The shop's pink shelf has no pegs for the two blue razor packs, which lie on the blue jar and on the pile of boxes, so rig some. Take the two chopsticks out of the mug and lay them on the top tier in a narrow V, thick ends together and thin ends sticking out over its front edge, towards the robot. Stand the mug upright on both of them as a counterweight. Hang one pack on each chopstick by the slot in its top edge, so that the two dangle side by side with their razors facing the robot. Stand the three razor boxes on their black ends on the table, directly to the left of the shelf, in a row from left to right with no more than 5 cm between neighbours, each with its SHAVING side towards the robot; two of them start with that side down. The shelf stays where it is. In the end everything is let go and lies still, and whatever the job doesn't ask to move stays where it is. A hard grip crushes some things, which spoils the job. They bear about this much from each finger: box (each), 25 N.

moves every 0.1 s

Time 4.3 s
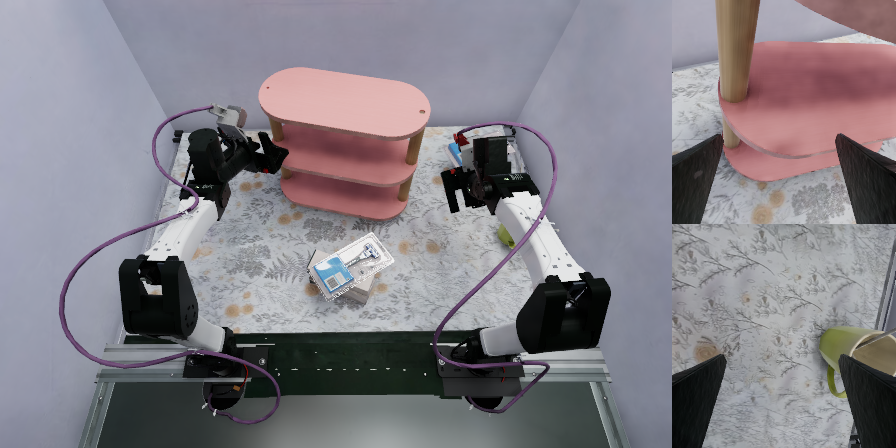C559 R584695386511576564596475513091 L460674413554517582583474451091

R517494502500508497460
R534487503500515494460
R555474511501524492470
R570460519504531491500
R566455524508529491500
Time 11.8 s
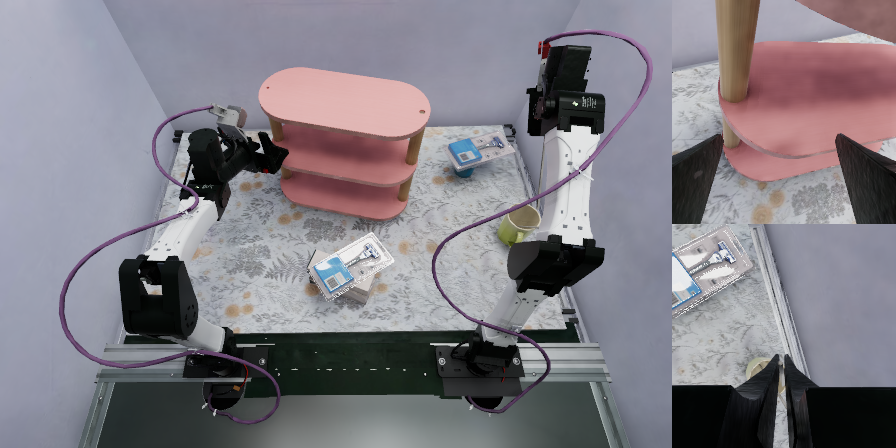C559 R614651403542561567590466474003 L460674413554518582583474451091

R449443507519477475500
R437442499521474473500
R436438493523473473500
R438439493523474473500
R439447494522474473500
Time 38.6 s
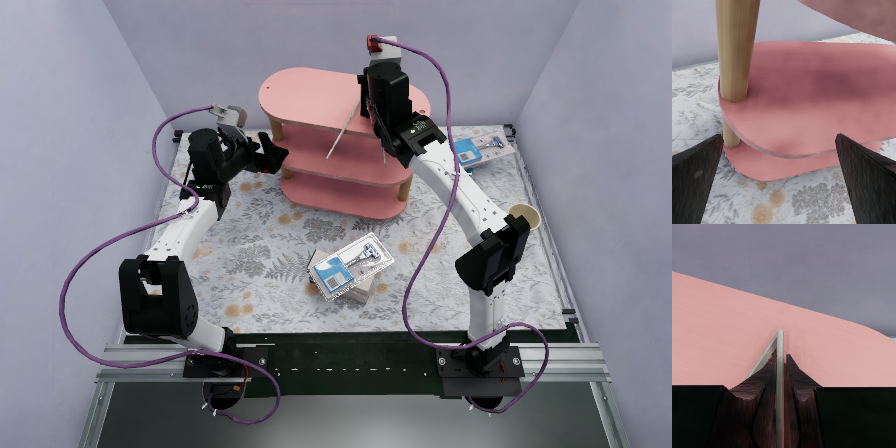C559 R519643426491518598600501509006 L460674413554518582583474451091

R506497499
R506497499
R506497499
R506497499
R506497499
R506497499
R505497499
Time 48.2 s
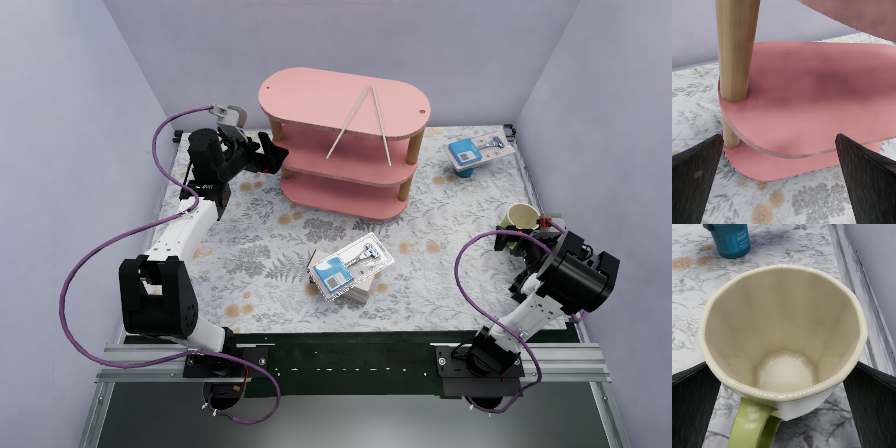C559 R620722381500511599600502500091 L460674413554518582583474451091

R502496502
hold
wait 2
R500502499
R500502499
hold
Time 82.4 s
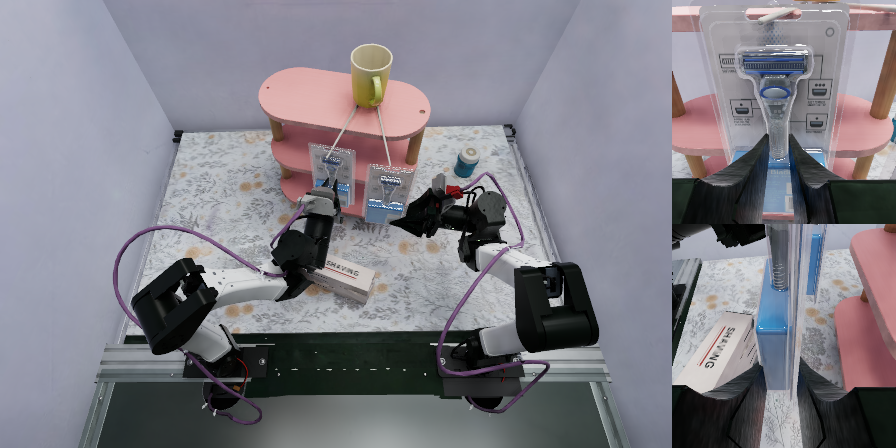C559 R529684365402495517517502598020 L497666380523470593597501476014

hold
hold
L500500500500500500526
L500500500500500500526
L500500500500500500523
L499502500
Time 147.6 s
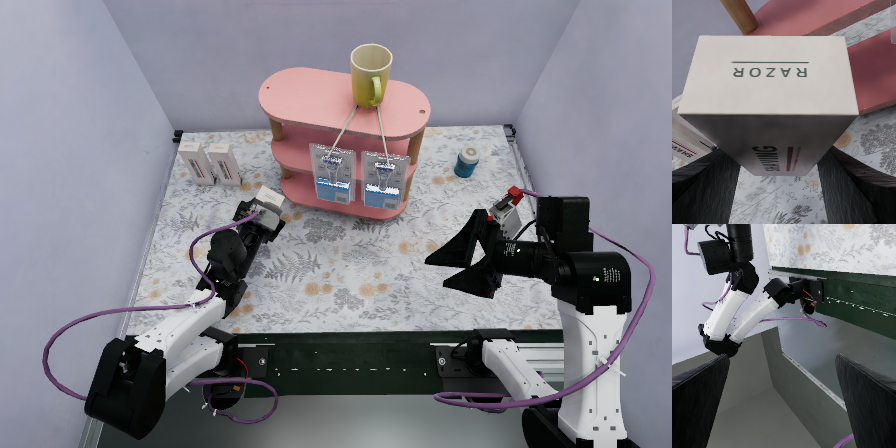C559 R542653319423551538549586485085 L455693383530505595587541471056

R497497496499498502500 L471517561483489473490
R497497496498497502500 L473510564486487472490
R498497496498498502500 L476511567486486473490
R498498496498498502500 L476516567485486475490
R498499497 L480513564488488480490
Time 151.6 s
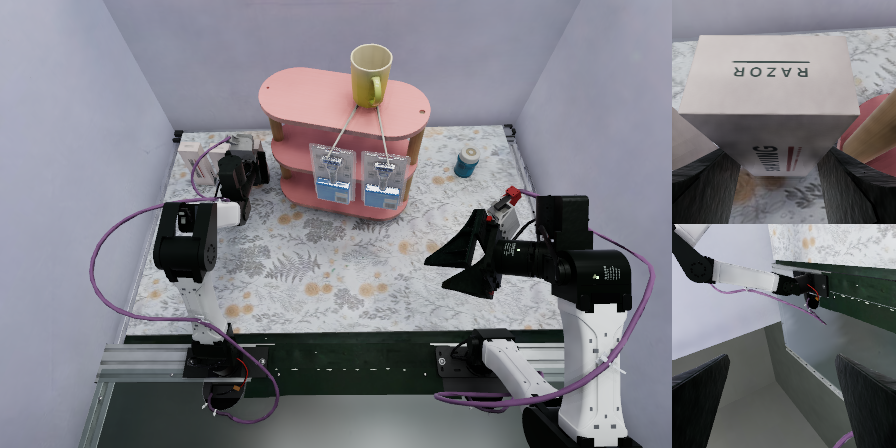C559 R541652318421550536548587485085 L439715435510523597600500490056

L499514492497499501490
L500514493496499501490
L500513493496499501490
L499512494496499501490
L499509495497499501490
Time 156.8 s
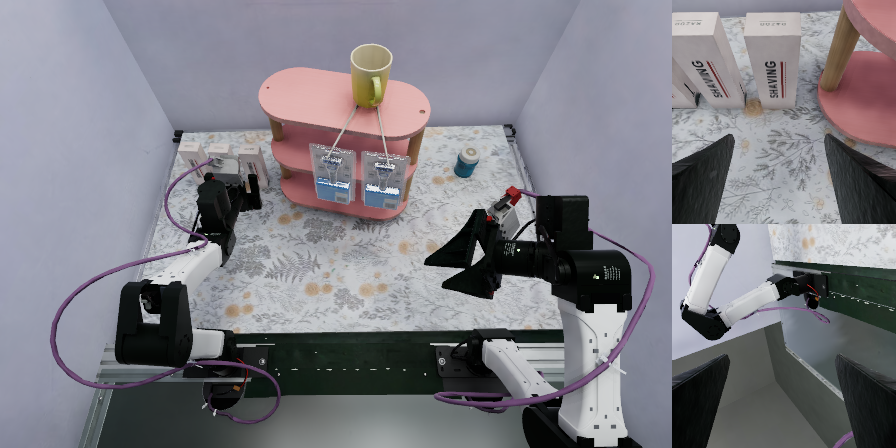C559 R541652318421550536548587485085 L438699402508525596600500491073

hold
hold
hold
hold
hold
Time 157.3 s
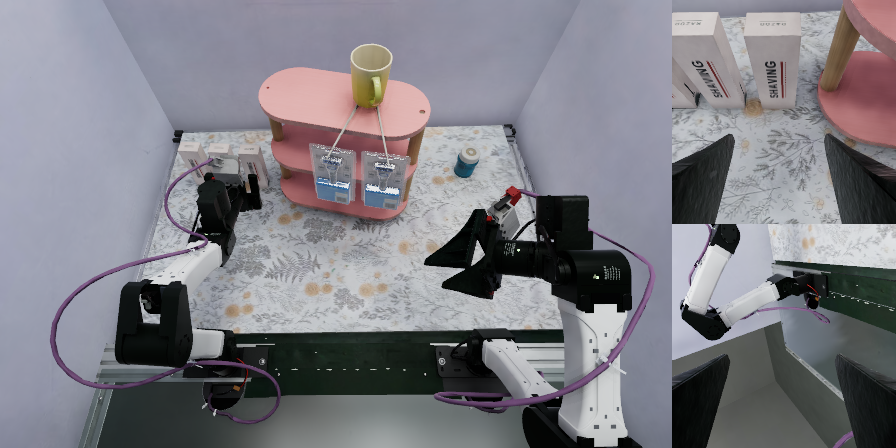C559 R541652318421550536548587485085 L438699402508525596600500491073

done
